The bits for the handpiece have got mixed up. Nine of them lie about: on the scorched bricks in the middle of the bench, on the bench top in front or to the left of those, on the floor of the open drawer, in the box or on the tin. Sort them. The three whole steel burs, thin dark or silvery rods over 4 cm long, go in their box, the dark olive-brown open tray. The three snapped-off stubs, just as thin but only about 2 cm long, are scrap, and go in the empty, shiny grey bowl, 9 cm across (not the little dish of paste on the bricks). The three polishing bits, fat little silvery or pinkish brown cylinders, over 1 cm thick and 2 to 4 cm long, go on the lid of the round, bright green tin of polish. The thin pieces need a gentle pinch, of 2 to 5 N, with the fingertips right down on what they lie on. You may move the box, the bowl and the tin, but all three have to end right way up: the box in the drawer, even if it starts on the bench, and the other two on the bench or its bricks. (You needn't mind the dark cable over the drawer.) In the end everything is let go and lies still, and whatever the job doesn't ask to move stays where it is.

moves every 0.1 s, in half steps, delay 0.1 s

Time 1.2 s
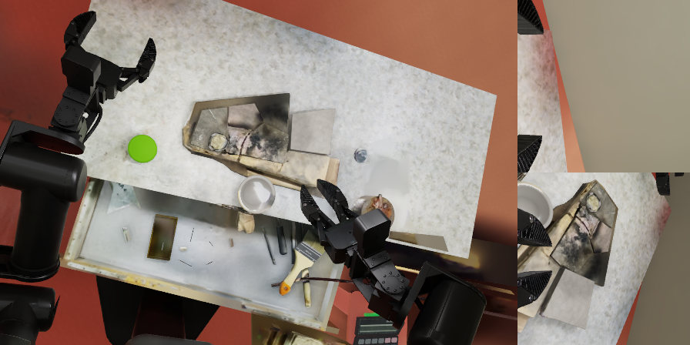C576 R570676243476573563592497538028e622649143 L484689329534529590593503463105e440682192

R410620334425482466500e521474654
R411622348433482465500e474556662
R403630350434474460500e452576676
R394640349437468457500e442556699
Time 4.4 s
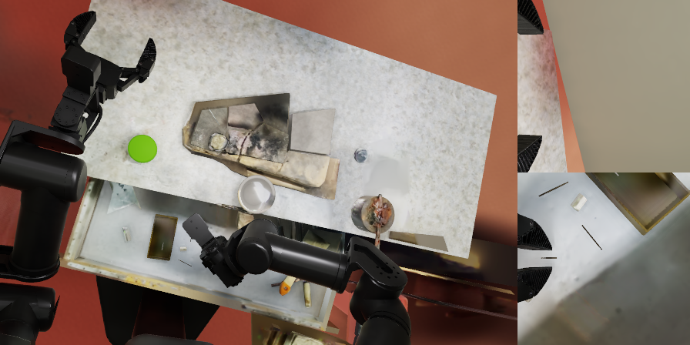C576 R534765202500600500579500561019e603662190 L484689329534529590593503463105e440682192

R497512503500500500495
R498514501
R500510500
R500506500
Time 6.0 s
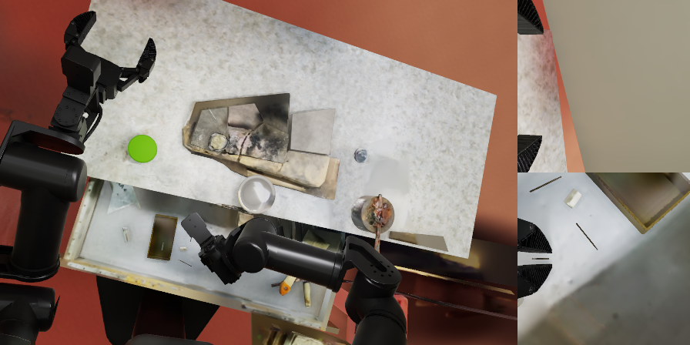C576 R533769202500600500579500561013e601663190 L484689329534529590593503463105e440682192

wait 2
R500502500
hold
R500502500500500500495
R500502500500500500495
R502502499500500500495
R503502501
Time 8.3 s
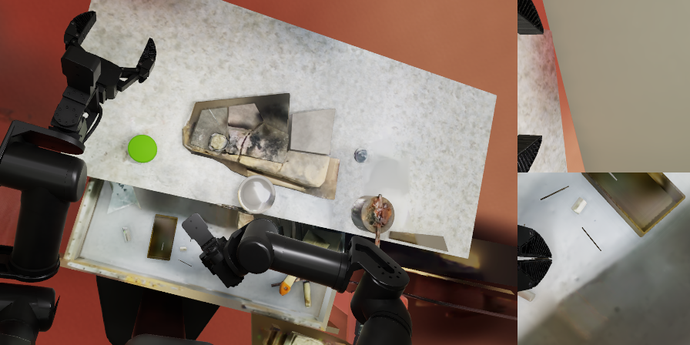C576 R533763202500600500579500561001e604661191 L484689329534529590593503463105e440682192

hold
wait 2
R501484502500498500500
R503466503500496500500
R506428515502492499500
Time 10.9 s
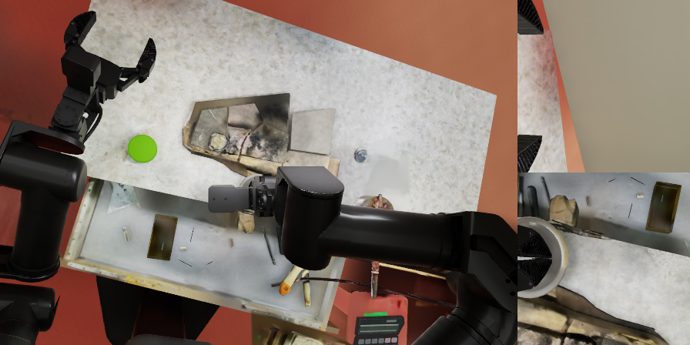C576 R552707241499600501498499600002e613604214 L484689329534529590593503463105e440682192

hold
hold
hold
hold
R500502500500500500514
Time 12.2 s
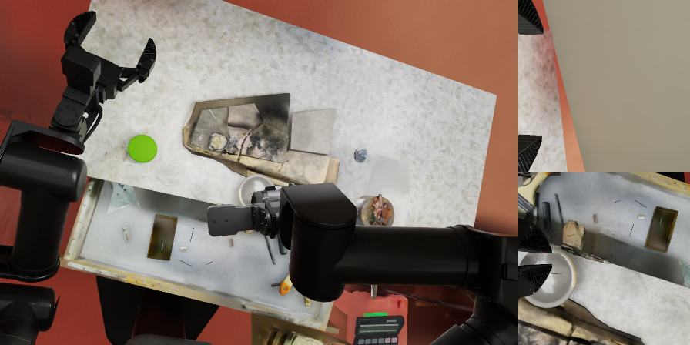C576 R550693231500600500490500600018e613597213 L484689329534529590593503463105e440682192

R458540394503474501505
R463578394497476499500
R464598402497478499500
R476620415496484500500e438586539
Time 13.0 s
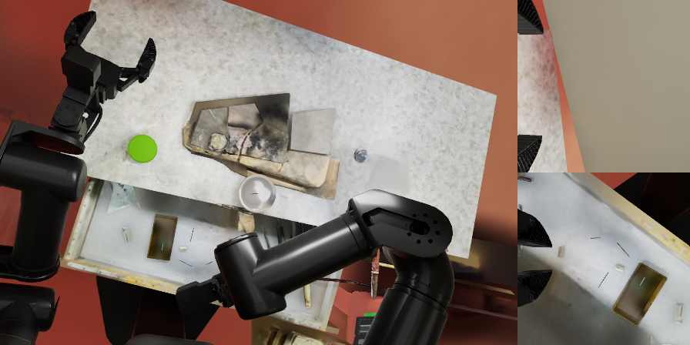C576 R537728201499600502465497594027e594624225 L484689329534529590593503463105e440682192

R494638444495492498500
R496618450497494497500
R499600457497494497500
R497568473
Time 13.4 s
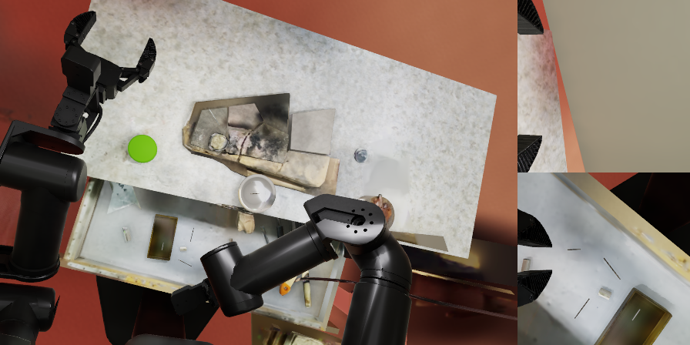C576 R535753192499600501461499592027e586640222 L484689329534529590593503463105e440682192

R500544480e501542476
R499520492e510528478
R501506491
R500498500
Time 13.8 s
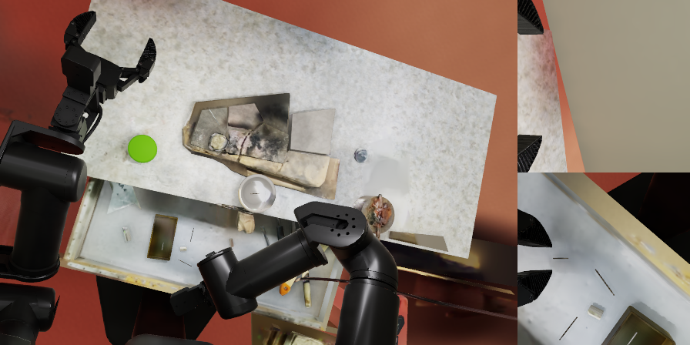C576 R535761189500600500459500591027e585647219 L484689329534529590593503463105e440682192

hold
hold
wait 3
R490518496500498500495
R481534491500498500495
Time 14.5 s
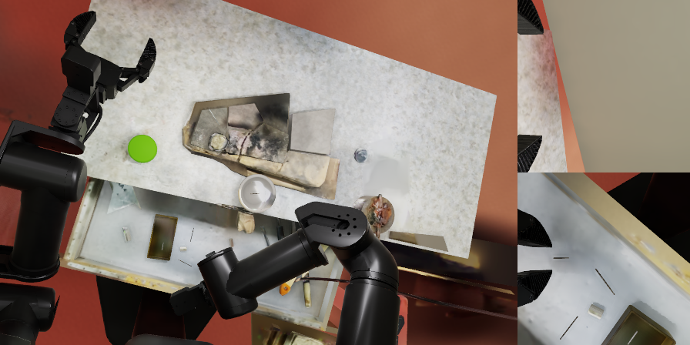C576 R534762189500600500459500591026e585647219 L484689329534529590593503463105e440682192

R483536485500500500495
R493530488500500500495e499530477
R497522493500500500495e507524480
R501514491497502499495
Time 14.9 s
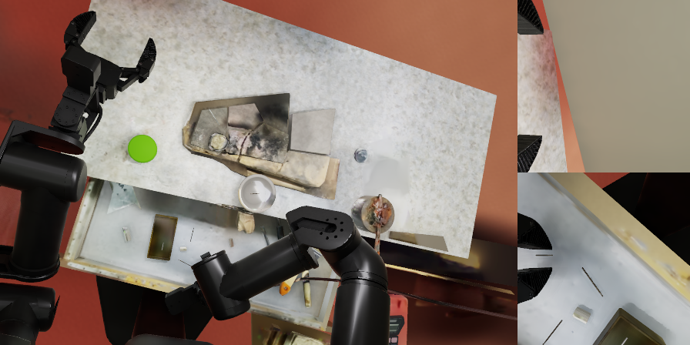C576 R532768188500600501459499591020e582652216 L484689329534529590593503463105e440682192

R499510498500500500495
R498508501500500500495
R499504498500500500495
R497504499500500500495e505508491
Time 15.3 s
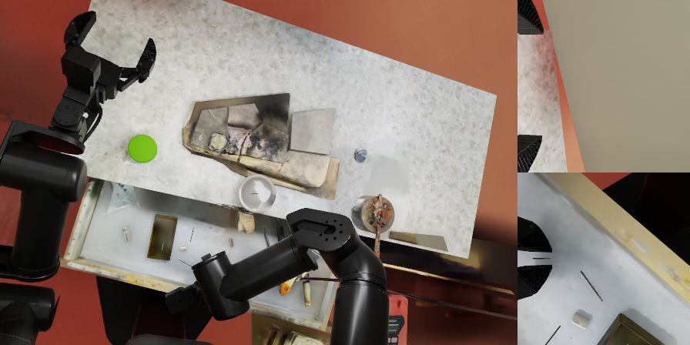C576 R532769187500600500459500591014e582653215 L484689329534529590593503463105e440682192

R498502501500500500495e505508491
R498502501501500502495
R497502503501500502495
R499502503
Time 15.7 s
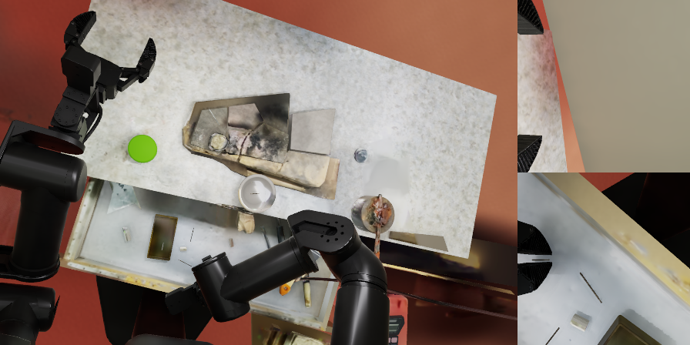C576 R532769187500600500459500591007e583654214 L484689329534529590593503463105e440682192

hold
hold
hold
hold
R501492502500500500496
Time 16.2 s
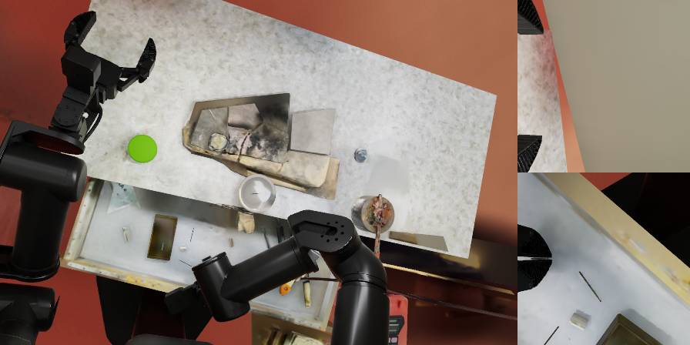C576 R531769187500600500459500591002e583654214 L484689329534529590593503463105e440682192

R501482502
R500466500
R496456500
R496470500
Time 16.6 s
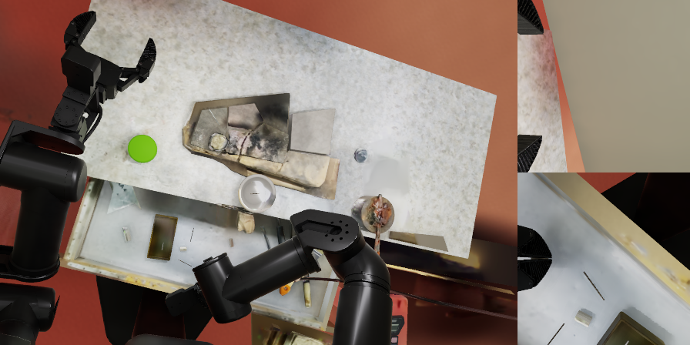C576 R532765187500600500459500591001e584653215 L484689329534529590593503463105e440682192

R496488502501500502509
hold
hold
hold
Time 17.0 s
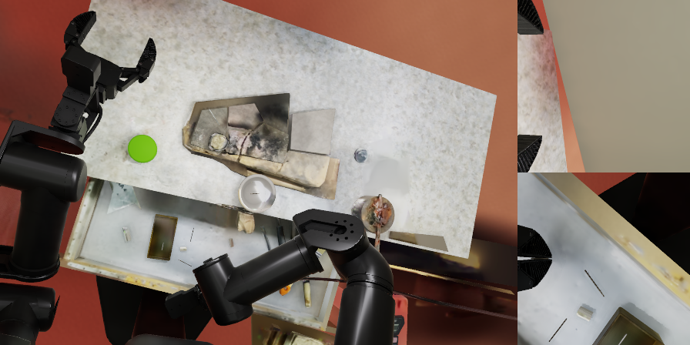C576 R532762187500600500459500591001e586652215 L484689329534529590593503463105e440682192

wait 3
R500482506
R503462512
R507422527
R511392541500502500500
R510372554501504502500
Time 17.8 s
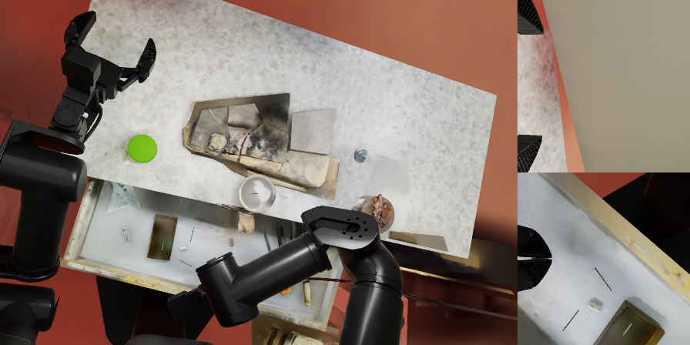C576 R534752190501600500459501591001e589646217 L484689329534529590593503463105e440682192

R511368558
R512366560503504503500e536396529
R514364559505504502500e530382526
R513366573505504502500
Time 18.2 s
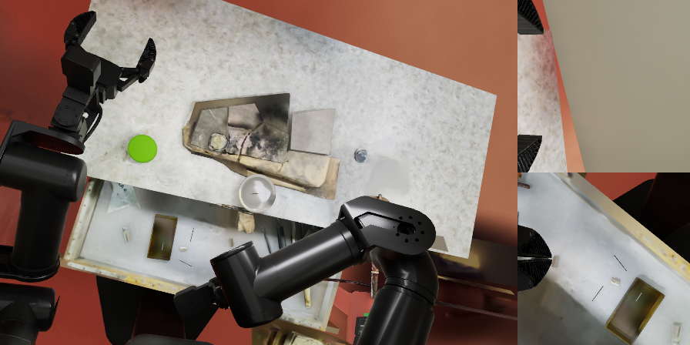C576 R538726199501600498462502592001e597629221 L484689329534529590593503463105e440682192

R517368573
R523378588505504502500
R530386598507506501500
R540414611506508500500e547372437
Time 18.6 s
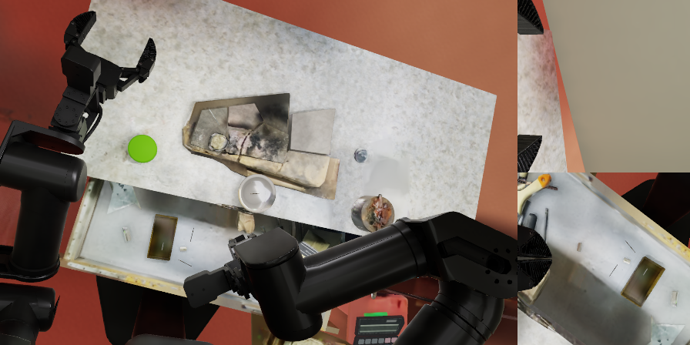C576 R541701213500600498464501593001e606602219 L484689329534529590593503463105e440682192

R546440617504508498500e537408439
R551490607501510497500
R545530594501510497500
R533568553497506499500
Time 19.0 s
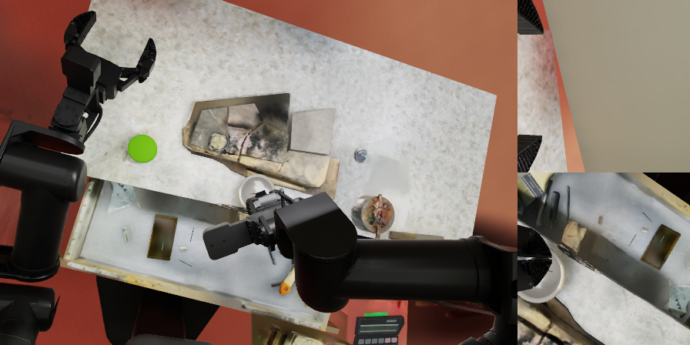C576 R549692235499600502469498595001e612587210 L484689329534529590593503463105e440682192

R520588526
R509574501
R504550494
R499522498e499524507
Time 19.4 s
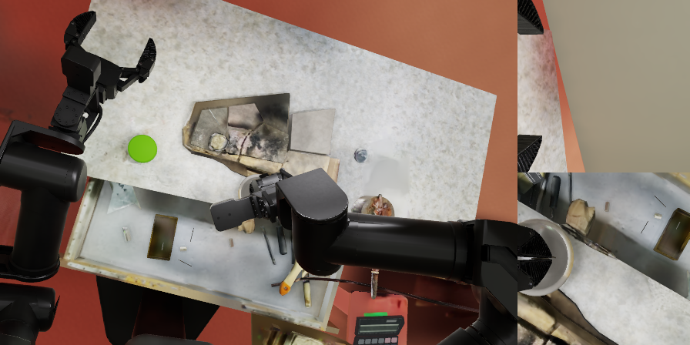C576 R552705241500600501470499596001e612593213 L484689329534529590593503463105e440682192

R498510496e502516504
R498502496
hold
hold
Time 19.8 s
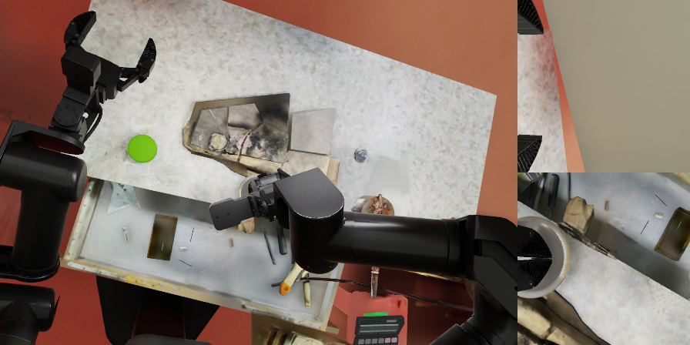C576 R552707241500600501470499595001e612596214 L484689329534529590593503463105e440682192

R499502498499502498514
R499502498499502498509
R497484499500500500505
R500468500
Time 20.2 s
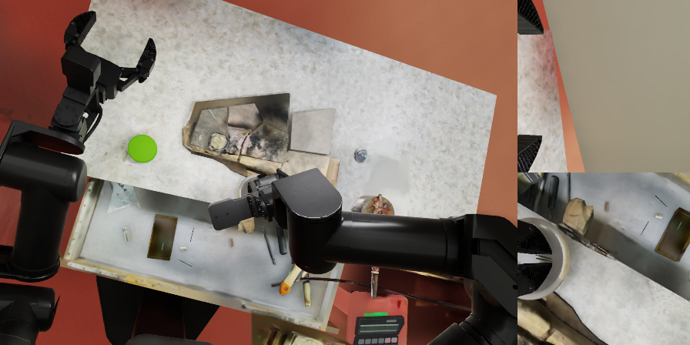C576 R552707241500600500471500596010e612595214 L484689329534529590593503463105e440682192

R490440496500510500500
R479422487500522500500
R453440476503544501518
R434468460504564500518
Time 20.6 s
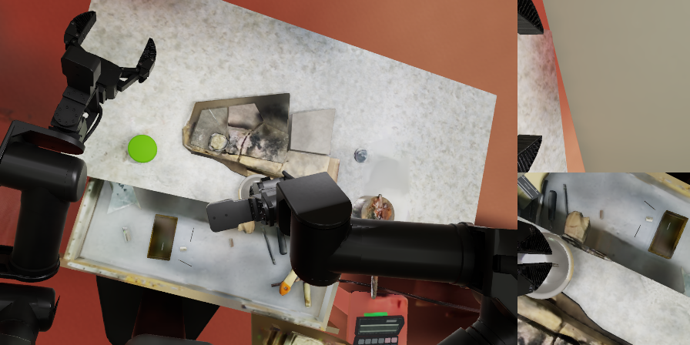C576 R550696238501600500484500599011e611593213 L484689329534529590593503463105e440682192

R415492440499574503514e428542562
R404496431498586501505e423472549
R405522427497598499500e426468546
R412550428499610492500e431496544
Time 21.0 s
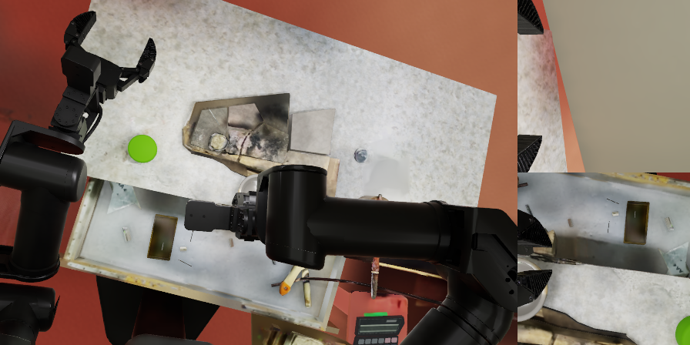C576 R537696230495600500514501599027e605601220 L484689329534529590593503463105e440682192

R431586438498616486500e441542540
R450614443496610480500e452588531
R467628436492590482500e464622517
R459620428490566491500
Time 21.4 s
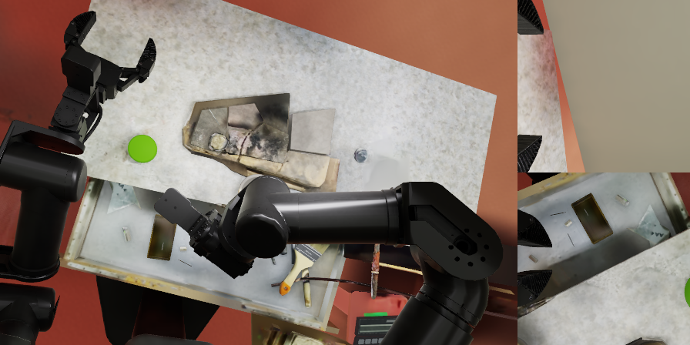C576 R522710222498600504570499572027e596608225 L484689329534529590593503463105e440682192

R448606433491556499500
R447602440494554500500
R449602439496552500500e472636459
R446600438496552500500e467636447
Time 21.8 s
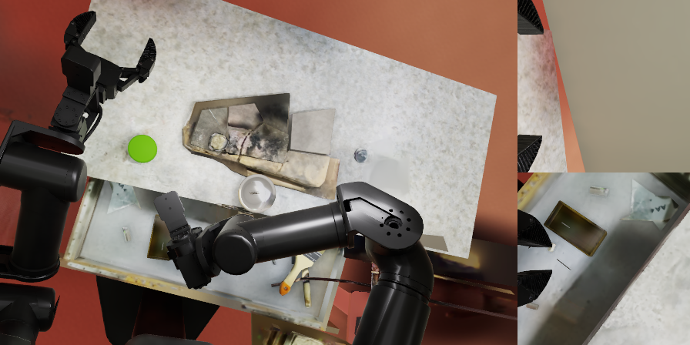C576 R513731213500600502593499536027e590633223 L484689329534529590593503463105e440682192

R445598434494554502500
R445596441494552502500
R458584446494542500500
R465572456496534500500
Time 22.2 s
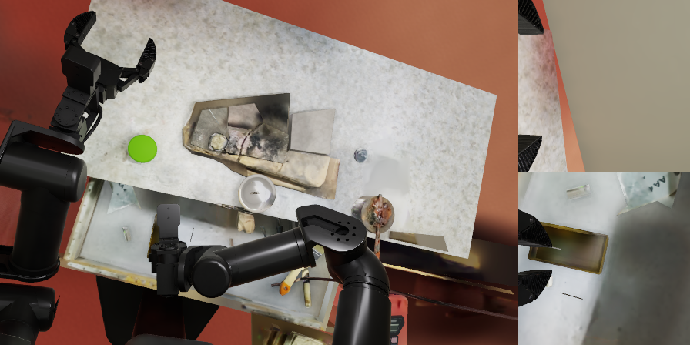C576 R503750204500600501600500499027e583655213 L484689329534529590593503463105e440682192

R475550471497520499500
R484534478497510499500e485536465
R492516490e497520477
R498506490
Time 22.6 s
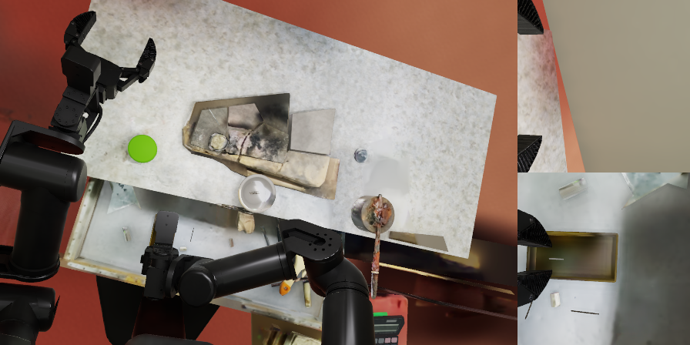C576 R498759200500600501599500485027e578664206 L484689329534529590593503463105e440682192

hold
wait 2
R502500504498500501495
R501502508498502501495
R502502516500502500495
